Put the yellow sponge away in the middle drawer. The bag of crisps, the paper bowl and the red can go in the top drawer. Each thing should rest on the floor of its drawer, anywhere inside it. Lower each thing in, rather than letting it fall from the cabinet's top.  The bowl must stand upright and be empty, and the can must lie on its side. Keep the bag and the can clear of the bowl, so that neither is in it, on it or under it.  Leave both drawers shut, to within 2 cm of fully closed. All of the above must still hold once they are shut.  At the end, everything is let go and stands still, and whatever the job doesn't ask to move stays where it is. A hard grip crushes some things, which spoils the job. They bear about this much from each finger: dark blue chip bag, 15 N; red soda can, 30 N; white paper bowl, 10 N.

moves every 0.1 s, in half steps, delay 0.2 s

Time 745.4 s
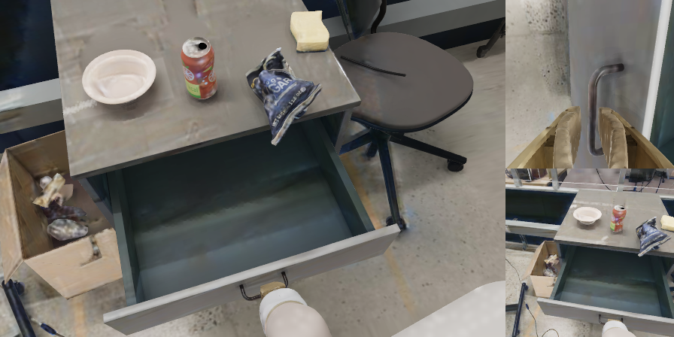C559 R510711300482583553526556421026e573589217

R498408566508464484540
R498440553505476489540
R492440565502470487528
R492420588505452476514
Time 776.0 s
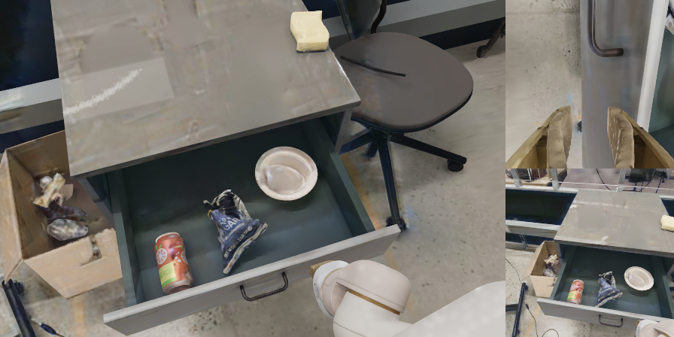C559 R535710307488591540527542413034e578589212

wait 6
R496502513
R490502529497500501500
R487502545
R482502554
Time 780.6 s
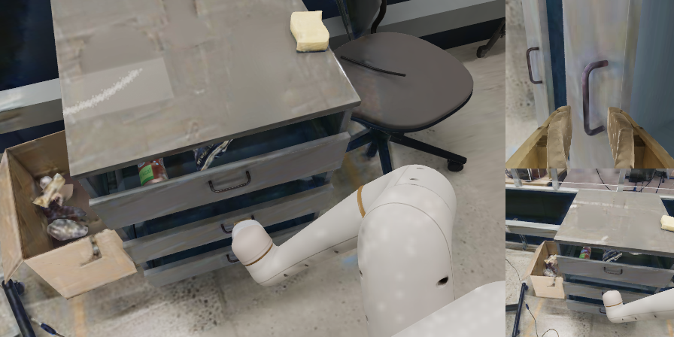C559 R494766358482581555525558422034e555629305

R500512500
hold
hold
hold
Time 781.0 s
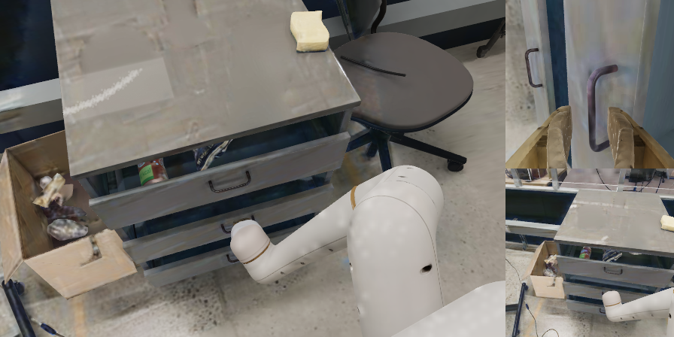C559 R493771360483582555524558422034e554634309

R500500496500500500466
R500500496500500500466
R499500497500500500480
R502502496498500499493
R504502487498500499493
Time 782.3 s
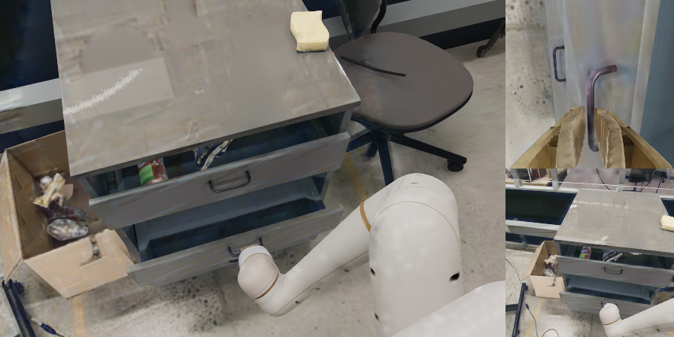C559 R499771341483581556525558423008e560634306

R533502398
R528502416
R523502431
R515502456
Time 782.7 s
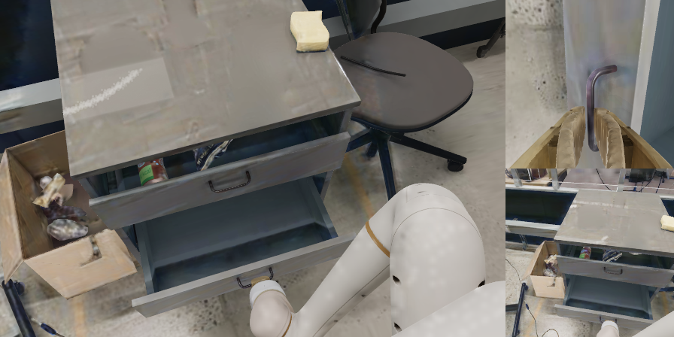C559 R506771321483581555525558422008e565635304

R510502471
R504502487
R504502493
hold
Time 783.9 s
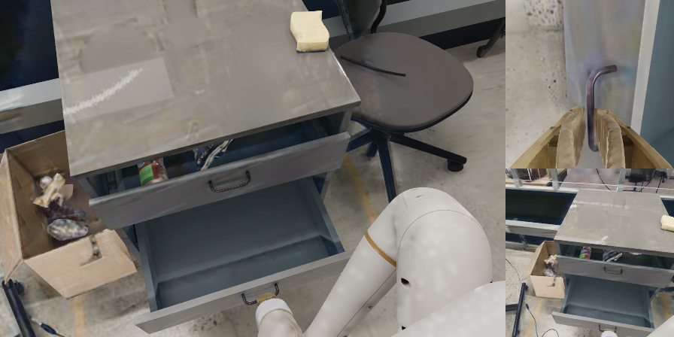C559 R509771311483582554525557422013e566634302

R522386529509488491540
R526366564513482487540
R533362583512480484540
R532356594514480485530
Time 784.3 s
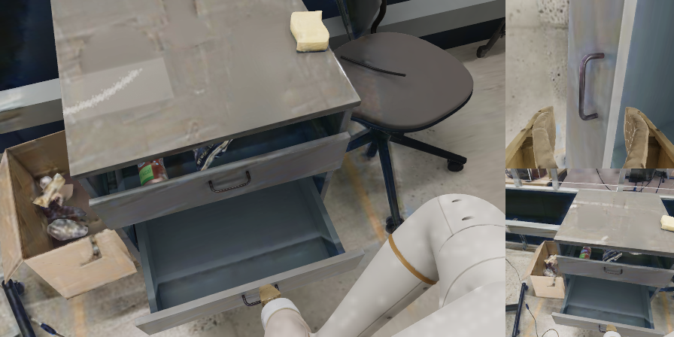C559 R513756309483584551535553423074e570616283

R526356591514478485515
R524358588512478484500
R520358586512478484500
R518360585512478486500
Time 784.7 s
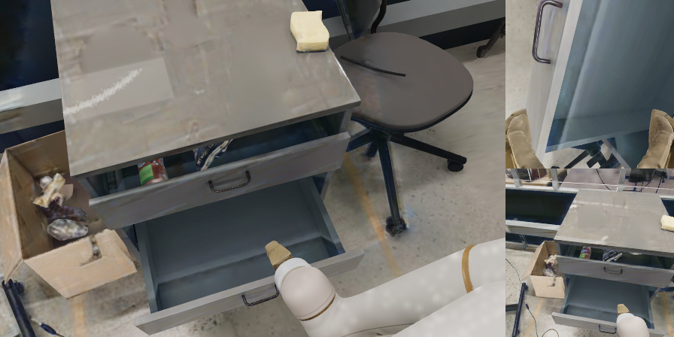C559 R520732324486585551554550432111e573596255

R520362581512478486500
R523364580510478485500
R525366579508478484500
R526370578508478484500
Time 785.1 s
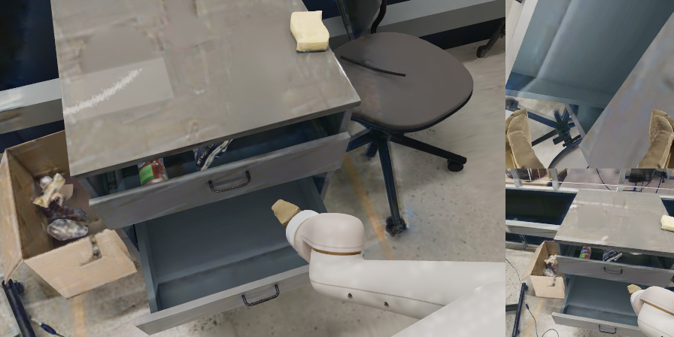C559 R526707339487584553571545446111e577591240

R529372577508480484500
R526378582506480483500
R523384589506478483500
R518402603507476481500
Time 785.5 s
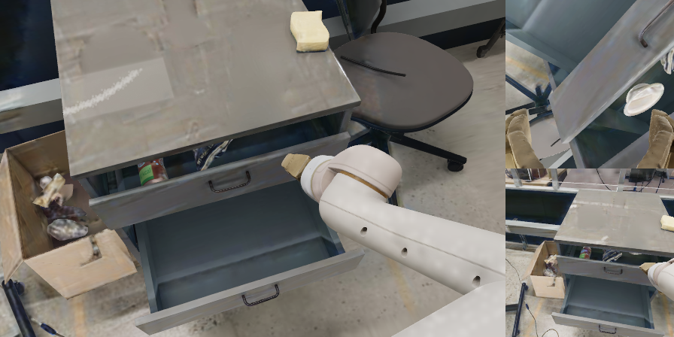C559 R532681354489583554584537461111e579591238

R516414613505476480500
R508436624503476481500
R501448632504476482500
R498468640504478482500
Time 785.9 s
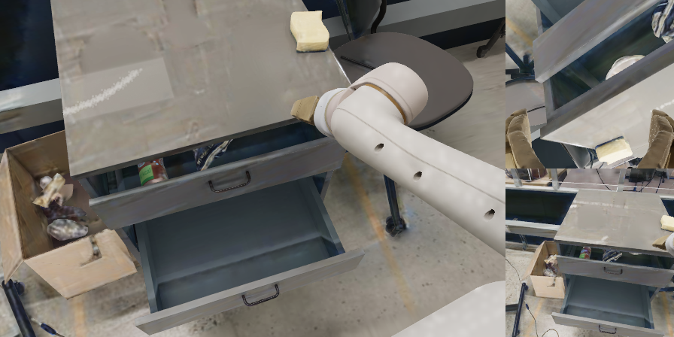C559 R536661375490582556594525479111e577593249

R495478640503478481500
R493488641503478481500
R492488643503478481500
R492494623502482483500
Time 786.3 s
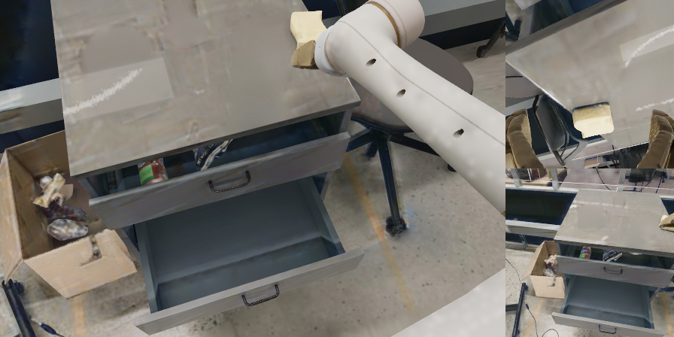C559 R537652403491581558599513497111e569600271

R492498607503484486500
R493502572500490491500
R497506547499494493500
R498504521
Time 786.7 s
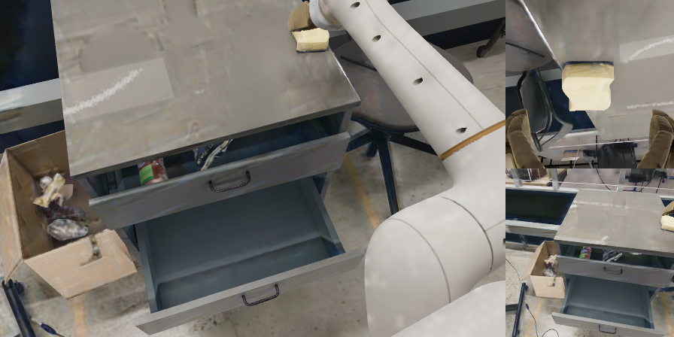C559 R536649425492581559599502510111e559612292

R499502506
hold
hold
hold
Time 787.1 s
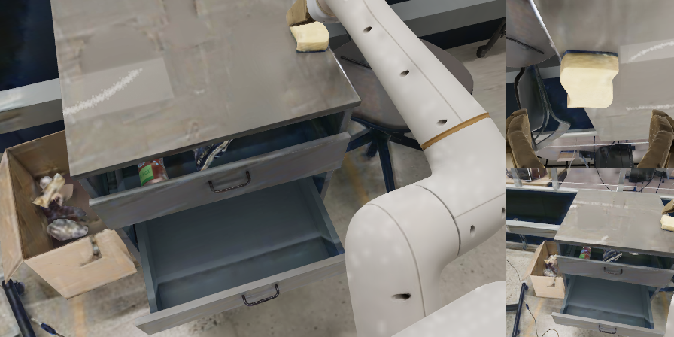C559 R536650430493581558599500513111e555617299

hold
hold
hold
hold
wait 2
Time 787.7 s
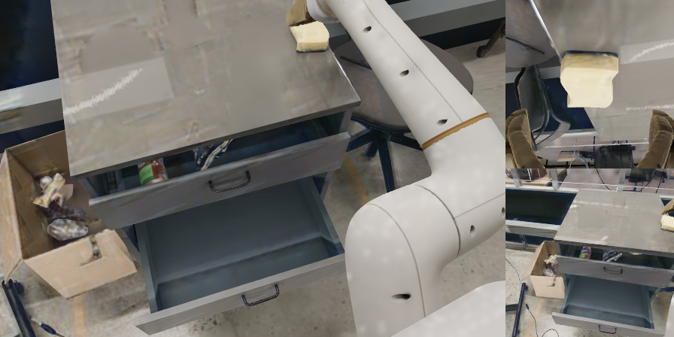C559 R536649430493581558599500512111e555617299

hold
R500518513502502501500
R497536528
R497564538
R498576548497504501500
R501572543
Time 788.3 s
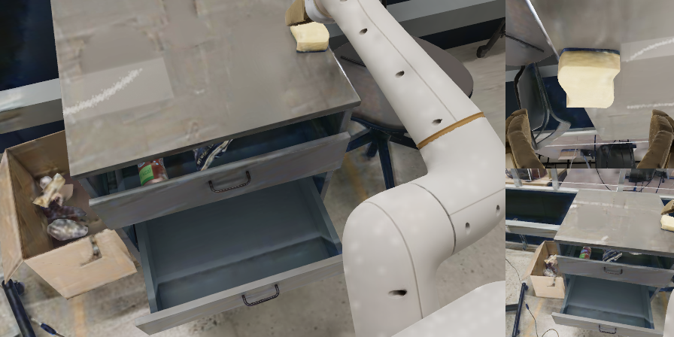C559 R535653433493580559599500512111e555620301

R500564536
R501548530
R504542524
R505528513
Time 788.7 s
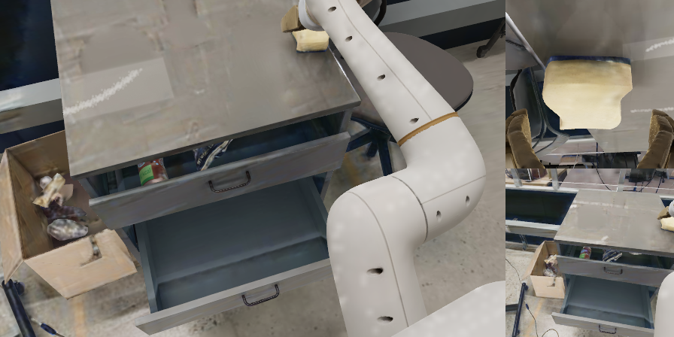C559 R534664441494581559599500510111e552628308

R506514505
R506504501
R506504501
R504504500
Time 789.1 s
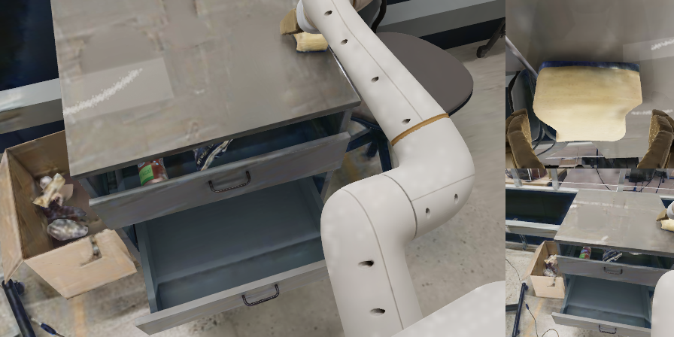C559 R534667443494581559599500510111e551632311

R504504500
R504504500
hold
hold
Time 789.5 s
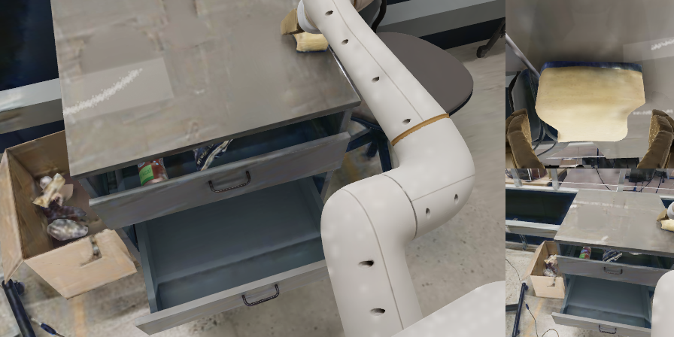C559 R534668444494581559599500510111e551632311

hold
hold
R500500500500500500460
R498498499500500500460
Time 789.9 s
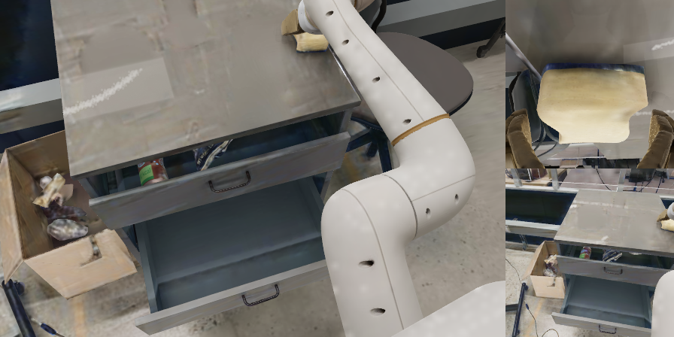C559 R535668444494581559599500510111e551632311

R498498499500500500460
R498498499500500500477
R501478494500500500488
R501458489500500500491
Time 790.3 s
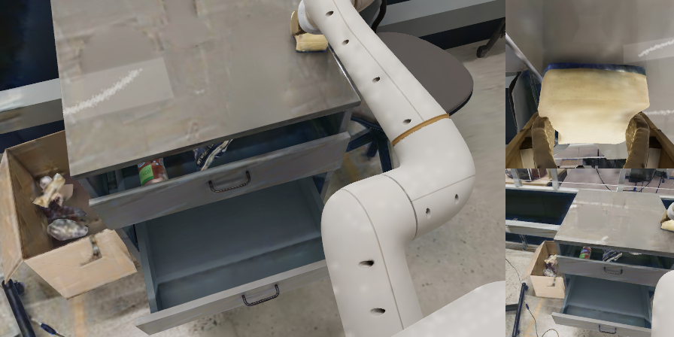C559 R535668444494581559599500510066e551632311

R501438480502500501492
R496434471502500501492
R495442473
R496454480
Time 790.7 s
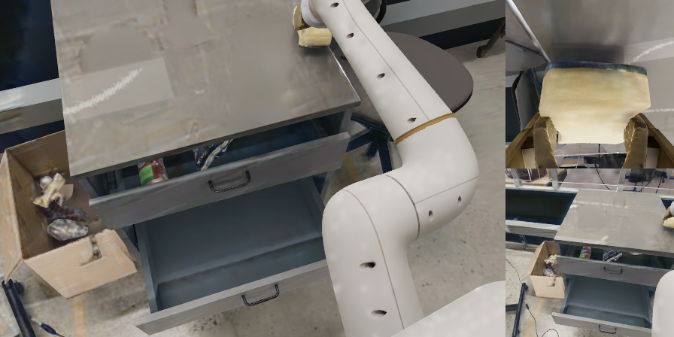C559 R536661440494581558600500510064e552630310

R495478491
R495490497
R494498499
R494498499
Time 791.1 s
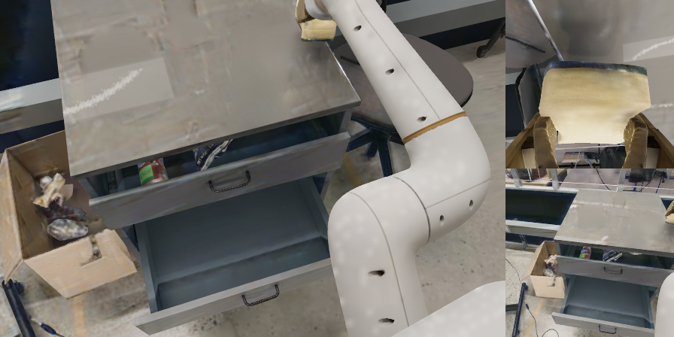C559 R536654437494581558600501509064e552626307

R494498499
R496498500
hold
hold
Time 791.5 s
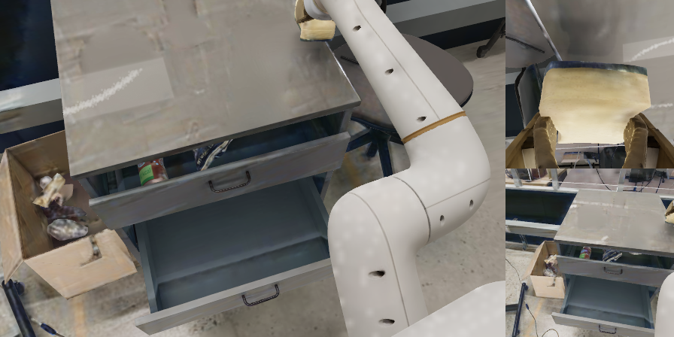C559 R535654437494581558600501510064e552625306

hold
R497500479
R495502455
R494494412
R500492384502502501490
R499486363502504501490
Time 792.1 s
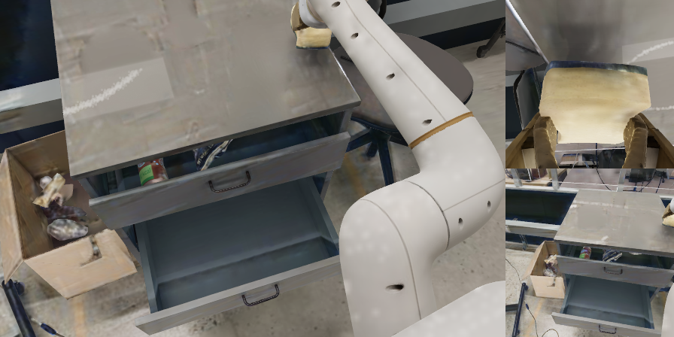C559 R533656431494581558600500510064e556619299

R498486354
R495490352503502499490
R497492353
R497492353503504499490
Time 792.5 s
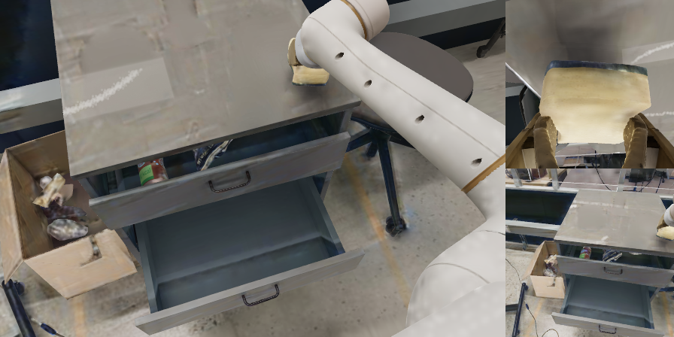C559 R530658405495581558600501507063e567602276

R498494354
R497502358
R499510359501504498490
R499544377
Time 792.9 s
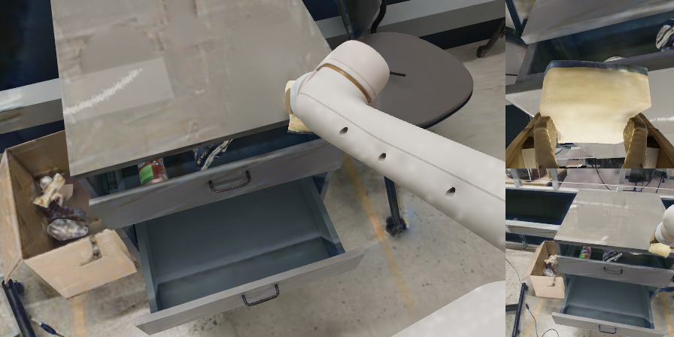C559 R528659376496581559600501506063e575594253

R499574394503504499490
R504610433
R507628463501504498490
R508644484
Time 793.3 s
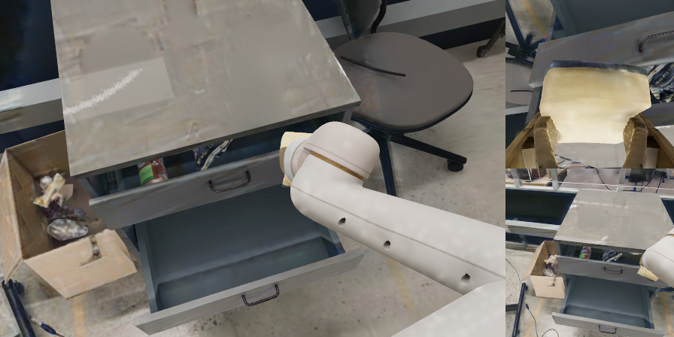C559 R526671353497580560600501503063e578591237

R506650492496502498490
R506654496495504497490
R504656496495504497490
R498656495
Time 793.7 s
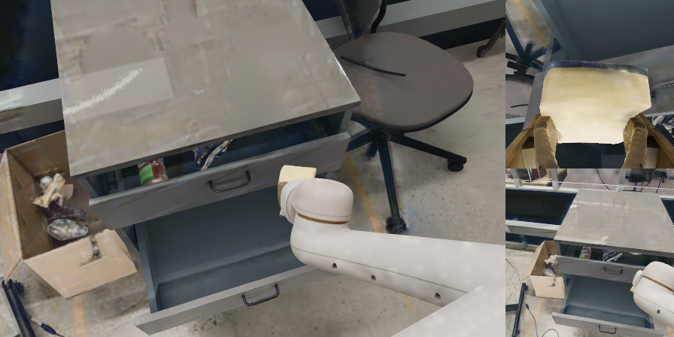C559 R526697351499579561600501500063e576593245

R499656493e461536619
R501658494495502497490e458548626
R498656495
R496650504
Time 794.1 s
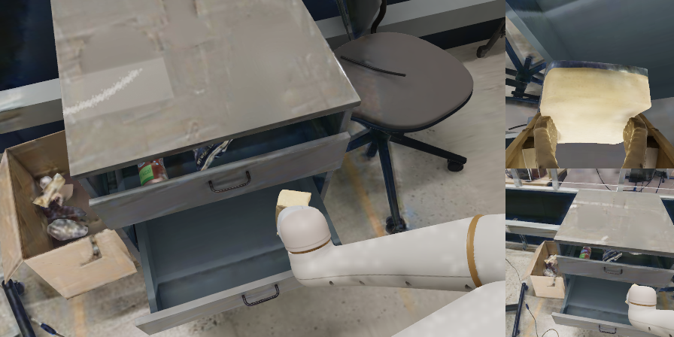C559 R527726351501579561600501497063e571599266

R496646512494502499490
R496634527
R493628532
R492620538
